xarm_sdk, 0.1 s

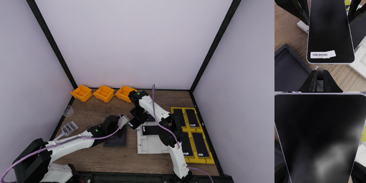R 354 -62 105, -1 0 -100, -71 -70 1, 76. L 289 27 121, 54 -54 -64, -71 -70 0, 7. Camera -83 -48 859, 69 0 -73, 2 -100 1
right.set_servo_cartesian([353.8, -62.0, 104.9, 179.5, 0.7, -45.6])
right.set_gripper_position(738)
left.set_servo_cartesian([288.9, 27.3, 121.3, -179.7, -50.3, -45.4])
left.set_gripper_position(72)

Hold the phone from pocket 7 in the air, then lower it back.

right.set_servo_cartesian([353.8, -62.0, 105.1, 179.5, 0.7, -45.6])
right.set_gripper_position(339)
left.set_servo_cartesian([285.2, 31.4, 109.6, -179.1, -50.7, -48.3])
left.set_gripper_position(33)
